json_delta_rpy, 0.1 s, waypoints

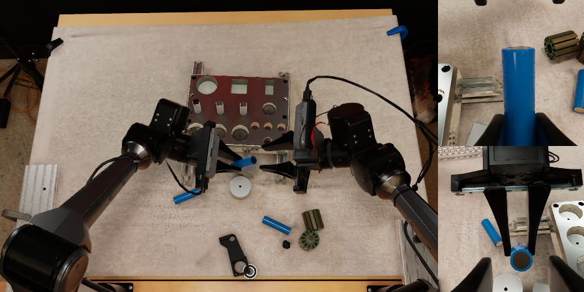R 266 -41 186, 11 89 -45, 99 -12 -1, 36. L 275 25 126, -9 -83 -54, -99 11 1, 18. Camera -22 7 992, 36 6 -93, 1 -100 -6

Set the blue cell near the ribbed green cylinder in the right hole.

{"right": {"position": {"x": 2.7, "y": 1.9, "z": 1.6}, "rotation": {"roll": -0.2, "pitch": -0.4, "yaw": -0.4}}, "left": {"position": {"x": -0.1, "y": 0.2, "z": 0.1}, "rotation": {"roll": 0.4, "pitch": -0.7, "yaw": -0.3}, "grip": 0.00}}
